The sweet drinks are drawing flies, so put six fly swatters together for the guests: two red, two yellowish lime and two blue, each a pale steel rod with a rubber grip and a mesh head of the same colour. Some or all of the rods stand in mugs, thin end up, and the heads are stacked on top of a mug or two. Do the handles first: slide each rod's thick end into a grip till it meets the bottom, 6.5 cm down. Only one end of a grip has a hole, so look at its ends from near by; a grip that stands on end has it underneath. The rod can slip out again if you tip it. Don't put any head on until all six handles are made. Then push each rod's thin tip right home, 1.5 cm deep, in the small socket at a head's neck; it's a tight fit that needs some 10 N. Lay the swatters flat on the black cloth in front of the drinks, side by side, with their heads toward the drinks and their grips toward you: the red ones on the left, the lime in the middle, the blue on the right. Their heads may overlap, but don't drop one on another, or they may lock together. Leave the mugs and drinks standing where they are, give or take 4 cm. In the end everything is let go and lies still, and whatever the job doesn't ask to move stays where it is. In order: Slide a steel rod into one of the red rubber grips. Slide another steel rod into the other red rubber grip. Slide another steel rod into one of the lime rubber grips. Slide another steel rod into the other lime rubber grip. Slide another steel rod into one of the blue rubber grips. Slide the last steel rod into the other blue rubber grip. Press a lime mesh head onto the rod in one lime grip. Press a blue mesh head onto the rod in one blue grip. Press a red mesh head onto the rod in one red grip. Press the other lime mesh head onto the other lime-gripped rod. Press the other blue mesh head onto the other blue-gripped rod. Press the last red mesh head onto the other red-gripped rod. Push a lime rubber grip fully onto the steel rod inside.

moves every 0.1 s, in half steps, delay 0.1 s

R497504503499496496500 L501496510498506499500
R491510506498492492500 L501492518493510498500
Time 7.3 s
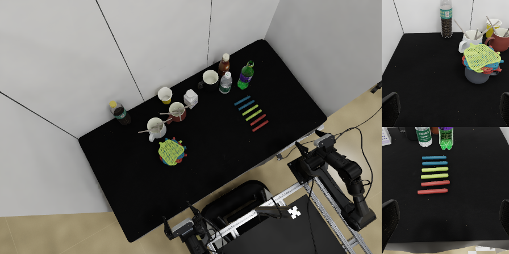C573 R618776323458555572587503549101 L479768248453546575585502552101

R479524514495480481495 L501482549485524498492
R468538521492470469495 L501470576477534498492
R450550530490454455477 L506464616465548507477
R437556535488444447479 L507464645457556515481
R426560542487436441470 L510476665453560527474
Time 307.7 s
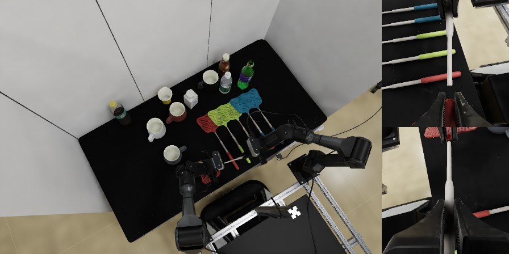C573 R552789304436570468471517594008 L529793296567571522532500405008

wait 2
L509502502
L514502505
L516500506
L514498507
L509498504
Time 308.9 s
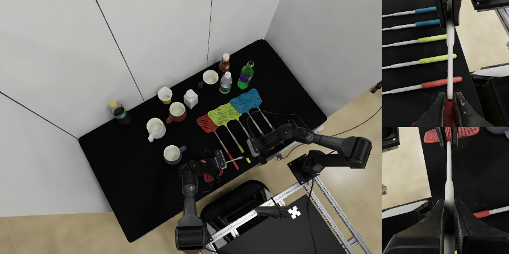C573 R552789304436569468471516594008 L532792298566571523533500406008

L502496499
L502496499
L500494500
L501494498
L501494498
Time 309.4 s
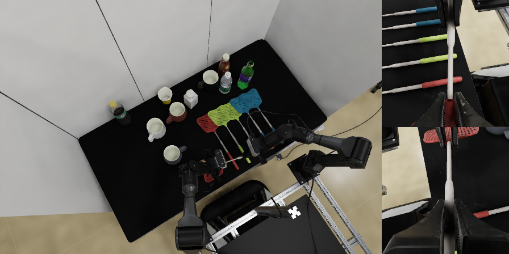C573 R552789304435569468471516594008 L531792298566571523533500406009

L501494498
L501494498
L501494498
L501494498
L501496498
L501496498
L503496497
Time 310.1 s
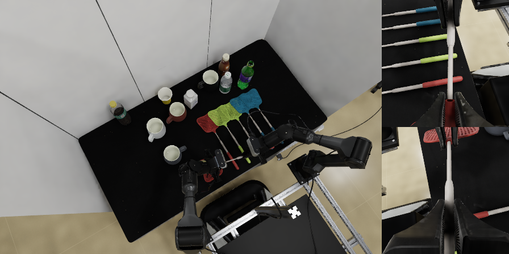C573 R552789304435569468471516594008 L531792298566572523533500405009

L503498497
L501498498
hold
hold
hold
hold
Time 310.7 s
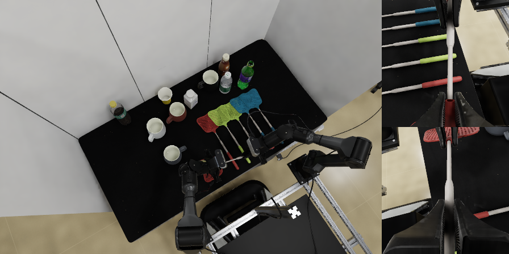C573 R552789304435569468471516594008 L531792298566572522532500405009

L502498499496500509492
L504496499495500520492
L504498501490500534492
L504498501490500540492
L505498505490500542492
L506500507490498542492
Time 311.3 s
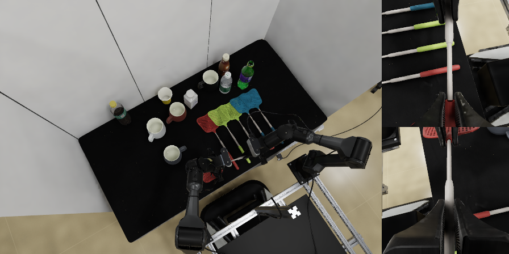C573 R552789304436569467470516594008 L532791297550585516530500405009

L506502507489498538492
L508504508493498535492
L508502508497498521492
L506502509501500510492
L506502509
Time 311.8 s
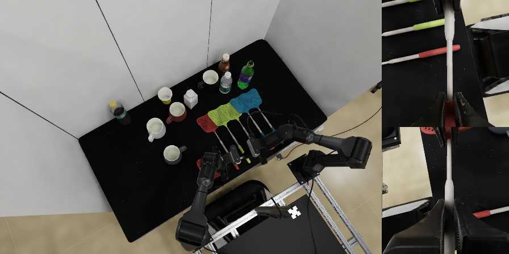C573 R552789304436570467470516594008 L532792297531595509531499405009

L508502508
L508502508
L506502509
L506502509
L506502507
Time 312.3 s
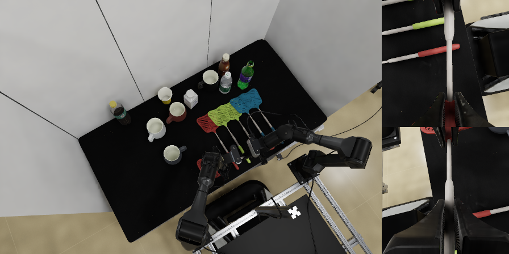C573 R552790304436570467470516594008 L532792297531595509531499405009

R496498501 L506500507
R496496501 L504500507
R496496501 L503498505
R496496501 L503498505
R496496501 L503498505
R499496502 L501498504
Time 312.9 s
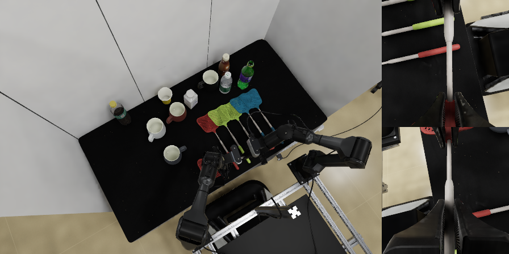C573 R552790304436570467470516594008 L532792297530595509530499405009

R498496501
R498496501
hold
hold
hold
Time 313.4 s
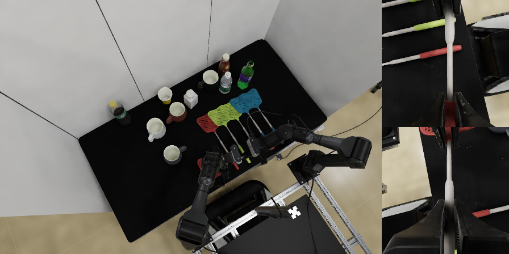C573 R552790304436570468470516594008 L533792298531595510530500405009

R495498497 L506500500
R491498496 L511500501499498498492
R486498495 L515500502
R482498494 L518500504
R480498493 L522498505
R480496493 L526494506
R482494494 L527492507
R486492495 L527490507503500495492
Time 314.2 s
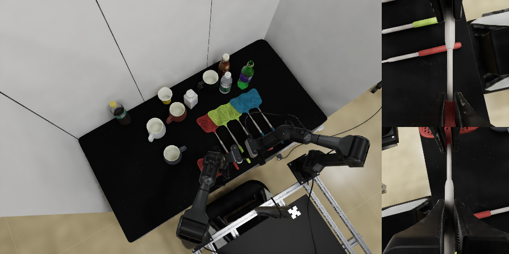C573 R551791303437571468470517594008 L532794298528596508531499405009

R487492497 L525488508504500493492
R489490497 L524488506504500493492
R489490497 L522488507504500493492
R489492497 L520490507502500493492
R489492497 L520490507502500493492
R489492497 L520490507504500493492
R489492497 L520490507504498493492
R489492497 L520490507504498493492
R489492497 L520490507504498493492
R489492497 L520490507502500493492
R489492497 L520490507504500493492
R489492497 L520490507504498493492
R496490499 L514490505504498493492
R502490501 L507492502504500493492
R505490503 L504492501504500493492
R507490502 L502492501502498493492
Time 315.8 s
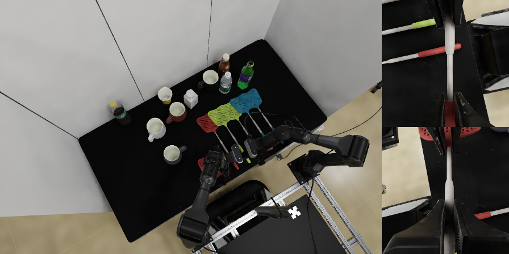C573 R550791303437571468470516594008 L533793298529595509530500405009

R506492498 L504494499
R505494497 L503498497
R505494497 L501498498499498498518
R503494497 L501498498499498498518
R503494495 L501498496499498498514
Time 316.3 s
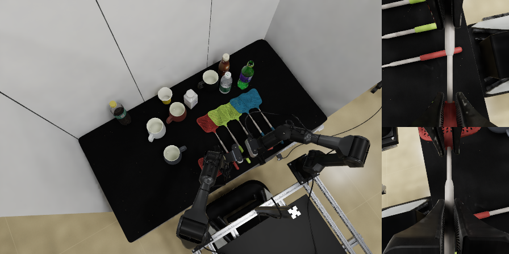C573 R551790304437570468471517594008 L535792299533594511531500405024

R505496497 L490504494
R505496497 L486508493
R505498497 L486508495497500505500
R505502497 L486508495
R515502500 L488504495
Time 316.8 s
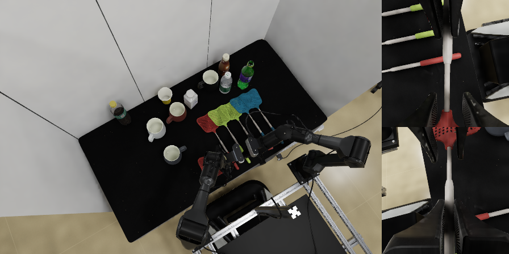C573 R551789304436570468471516594008 L535791298533594511531500405025

R524502506 L488498495
R530518521501512498492 L488482493
R533536533501526496492 L488470493
R513558550498550494492 L482460494501492502500
R488572565498568494492 L479452497504482501500
